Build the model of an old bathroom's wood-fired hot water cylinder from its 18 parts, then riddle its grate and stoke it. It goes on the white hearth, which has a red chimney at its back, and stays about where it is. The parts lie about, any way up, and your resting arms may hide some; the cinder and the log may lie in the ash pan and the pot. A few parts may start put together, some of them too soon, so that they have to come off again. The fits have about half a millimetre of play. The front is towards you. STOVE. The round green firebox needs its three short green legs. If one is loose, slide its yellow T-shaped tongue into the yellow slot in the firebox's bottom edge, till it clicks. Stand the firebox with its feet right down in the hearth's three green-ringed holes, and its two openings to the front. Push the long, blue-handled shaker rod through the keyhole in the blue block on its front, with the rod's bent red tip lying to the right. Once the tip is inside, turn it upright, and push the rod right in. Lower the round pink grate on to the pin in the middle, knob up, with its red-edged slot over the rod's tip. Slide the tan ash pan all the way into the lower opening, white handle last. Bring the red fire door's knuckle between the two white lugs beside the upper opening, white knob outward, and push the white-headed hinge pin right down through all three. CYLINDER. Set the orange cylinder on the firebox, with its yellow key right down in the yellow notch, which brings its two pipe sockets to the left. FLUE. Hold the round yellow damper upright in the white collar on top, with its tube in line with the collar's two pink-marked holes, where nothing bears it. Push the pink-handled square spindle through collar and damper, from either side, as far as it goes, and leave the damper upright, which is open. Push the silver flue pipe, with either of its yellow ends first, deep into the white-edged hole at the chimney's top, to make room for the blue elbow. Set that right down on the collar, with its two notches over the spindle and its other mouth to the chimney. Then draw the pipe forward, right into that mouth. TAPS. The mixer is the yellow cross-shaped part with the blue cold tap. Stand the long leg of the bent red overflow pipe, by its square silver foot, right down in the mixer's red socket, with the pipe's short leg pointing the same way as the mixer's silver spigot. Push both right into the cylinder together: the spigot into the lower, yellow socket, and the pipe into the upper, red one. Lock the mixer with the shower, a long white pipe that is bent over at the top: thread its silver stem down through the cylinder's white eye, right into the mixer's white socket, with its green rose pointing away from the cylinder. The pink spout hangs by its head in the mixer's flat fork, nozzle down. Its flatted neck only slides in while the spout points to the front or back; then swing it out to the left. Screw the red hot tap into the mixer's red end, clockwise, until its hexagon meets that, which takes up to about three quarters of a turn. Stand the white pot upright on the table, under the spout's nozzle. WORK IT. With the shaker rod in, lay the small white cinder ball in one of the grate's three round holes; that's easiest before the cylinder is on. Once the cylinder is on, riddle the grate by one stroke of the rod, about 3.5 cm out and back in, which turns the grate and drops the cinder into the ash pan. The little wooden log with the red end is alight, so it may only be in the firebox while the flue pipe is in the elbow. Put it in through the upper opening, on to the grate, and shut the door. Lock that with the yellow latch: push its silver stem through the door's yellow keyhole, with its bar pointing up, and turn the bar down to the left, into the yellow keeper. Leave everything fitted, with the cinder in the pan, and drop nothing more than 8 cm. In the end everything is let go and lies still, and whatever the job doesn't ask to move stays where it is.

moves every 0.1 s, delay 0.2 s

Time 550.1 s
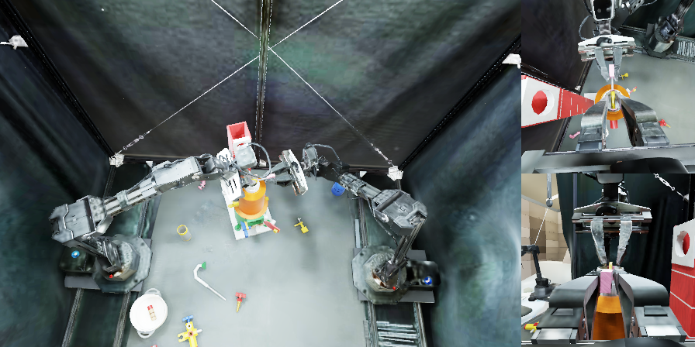C564 R511722358412468466535502406010 L505720354568571521530500405014

R498501499
hold
hold
hold
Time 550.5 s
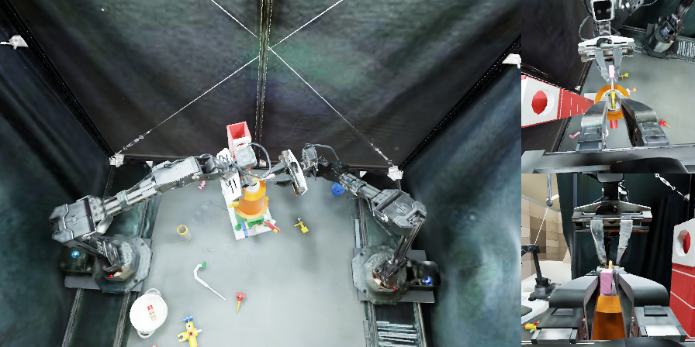C564 R510722358412468466536503407010 L505720354568571521530500405014

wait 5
R499499500
R498498501501501499500
R498500501
R499501502500500500500
R500499500
R500500500500499502500
R498500500
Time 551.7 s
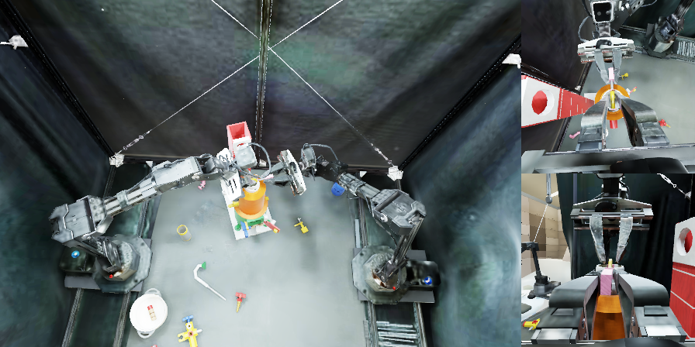C564 R509723358411469465536503407010 L505720354568571521530500405014

R497500500
R496500499
R496500499
R496500499
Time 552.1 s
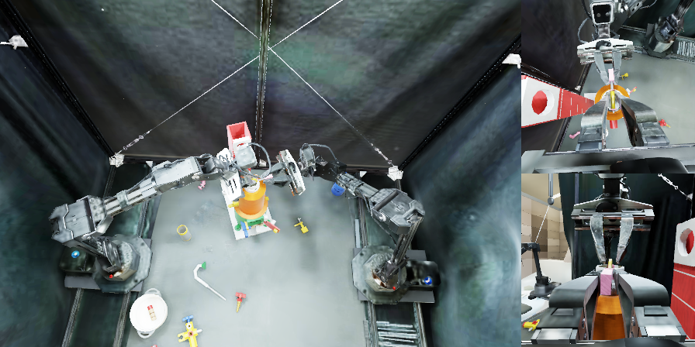C564 R509723358412468464536504407010 L505720354568571521530500405014

R496500499
R498500499
R500500499
hold
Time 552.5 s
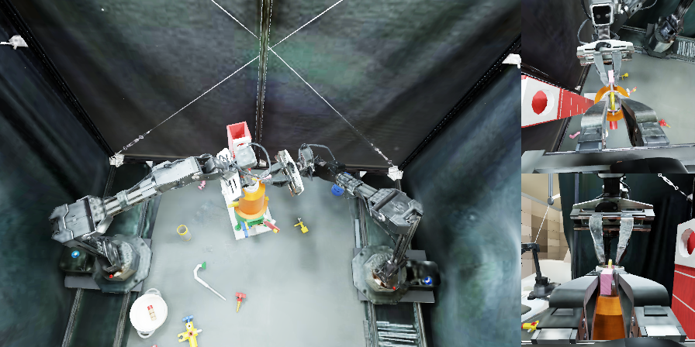C564 R508722358412468464536504407010 L505720354568571521530500405014

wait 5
R500497499500500499500
R500495500
R500498500
R500501501499501500500
R501501501
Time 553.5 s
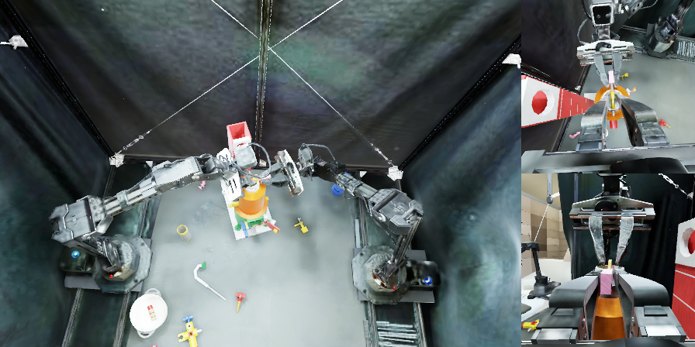C564 R507722357412469464536504407010 L505720354568571521530500405014

R501500500
R501502501
R501502501
R501500500
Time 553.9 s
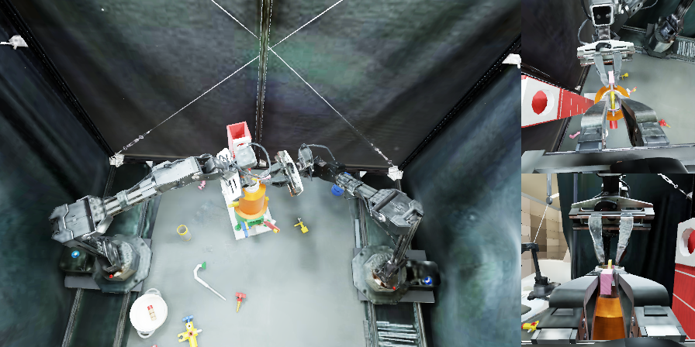C564 R507722357412469465536503407010 L505720354568571521530500405014

R501498500
R501498500
R501498500
hold
hold
R501498500
R501499500
R501499500
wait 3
R501499500500499500522
R501499500500499500522
R501499500500500500513
R501499502
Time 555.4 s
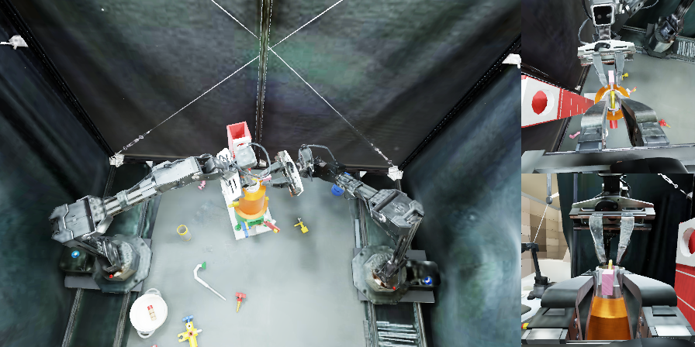C564 R507722357412469465536503407024 L505720354568571521530500405014

R501499502
R501499503
R500500502
R506503506
R511507507500501499500
R518510511
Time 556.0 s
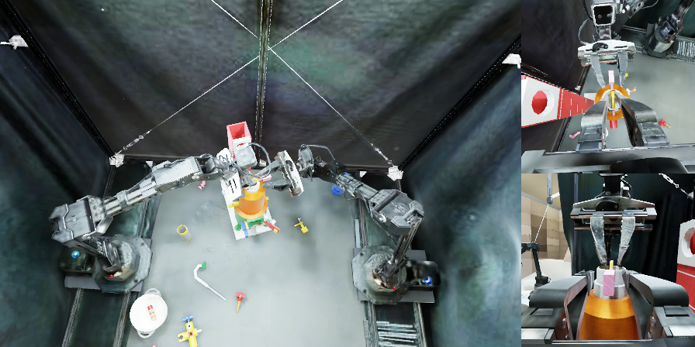C564 R507722357412469464536503407031 L505720354568571521530500405014

R524511516499501500500
R519508515
R518508513 L501498500
R517510512 L501496500
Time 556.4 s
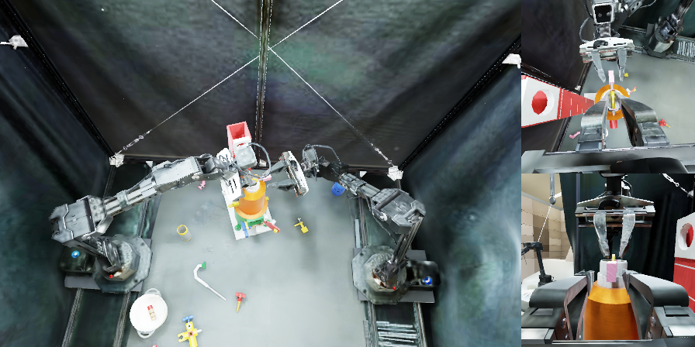C564 R512725358412469464537503407031 L505720354568571521530500405014

R518511513 L501493501
R516510513 L502492501
R513510512 L503495501
R510509511 L503498502
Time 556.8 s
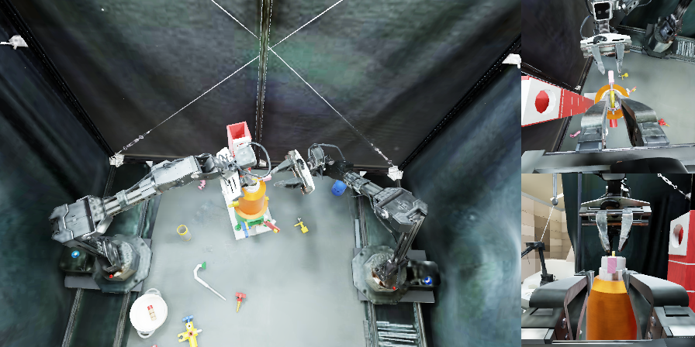C564 R518726360412468463538503407031 L504719354568571521530500404014

R506506508 L503496501
R504504507 L502495502
R503502506500501500500 L502492502
R502502506 L502494502
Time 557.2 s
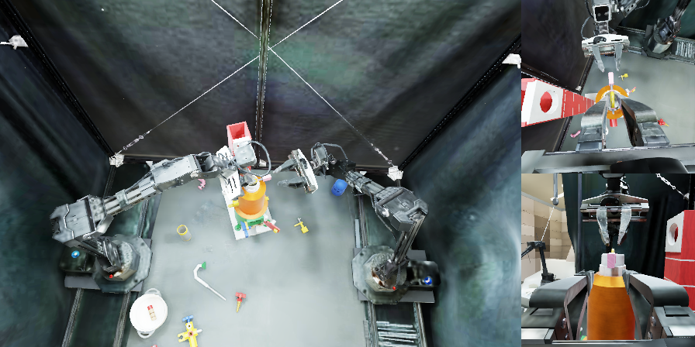C564 R520727361412468463537503407031 L504717354568571521529500404014

R503502506 L502497501
R503502506 L502499500
R503502506 L502501501
R503502507 L502501501
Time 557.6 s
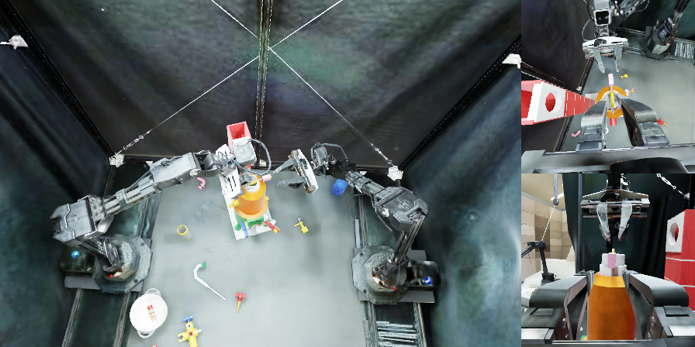C564 R520727361412468463538503407031 L504715354568571521529500404014

R502501507 L502501500
R503502507 L502501501
R503502506 L502501501
R502502507
R502502507 L502501501
R503502507 L502501501
R503501507 L502501501
R503502507 L502501500
R503502506 L502501501
R502502507 L502501501
R502502507 L502501500
R502502507 L502501501
R503502506 L500488501500501501540
R503502507 L499476500500503501540
R502502507 L487475497500510503528
R503502506 L475481494501517504508
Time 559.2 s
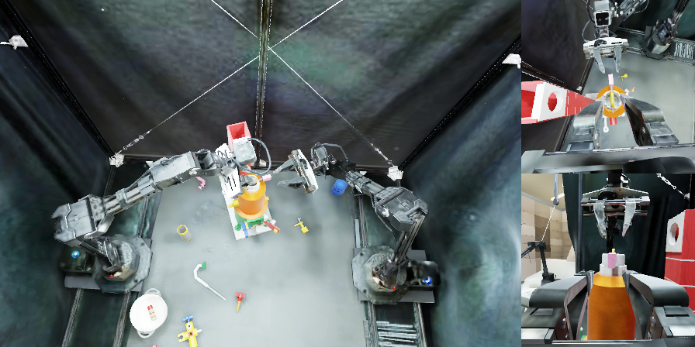C564 R520727361413468463538503407031 L504712354567571520529500404038

R503502507 L468499494500516505500
R502502507 L466509492499513504500
R502502507 L467521489498512504500
R502502507 L476519492498508503500
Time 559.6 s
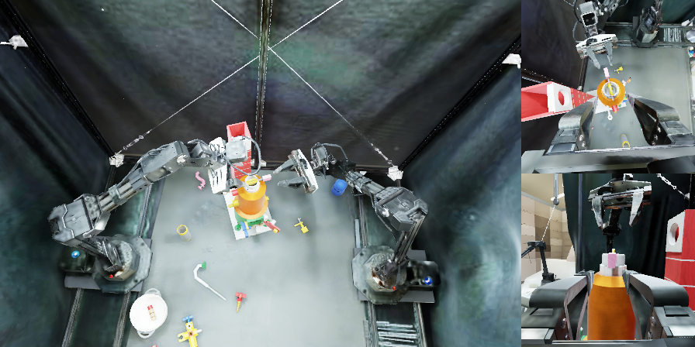C564 R520727361413468463538503407031 L496709351566575509511503401055

R502502507 L477522494498507503500
R502502507 L475527493499508503500
R502502506 L471530492499509503500
R503502507 L479523495499506502500
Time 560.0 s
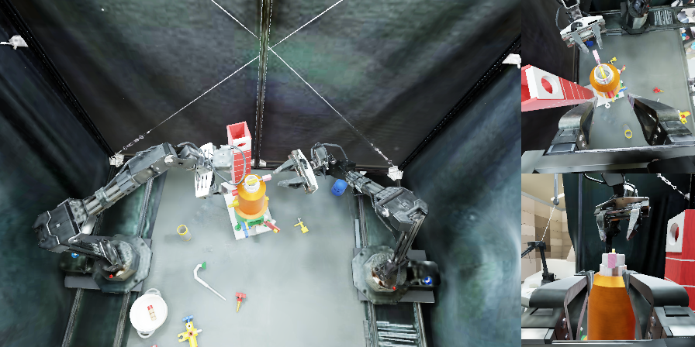C564 R520727361413468463538503407031 L486715348563577501498503400055

R502502507 L480524495499505502500
R502502507 L477528493499506502500
R503502506 L474532493498507503500
R503502507 L481525495498504502500
